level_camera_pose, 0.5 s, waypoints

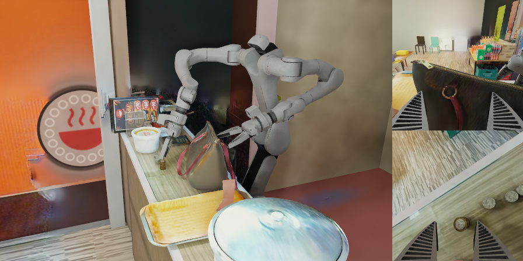R -168 763 1714, -35 91 -22, 16 29 94, 70. L 133 623 1568, -89 34 -31, -32 1 95, 119. Camera 840, 0 34 94, 100 0 0
R458691678465591478516529594070 L533656642411534469468501595119

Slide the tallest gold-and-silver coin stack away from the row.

R457681681463590478516529594070
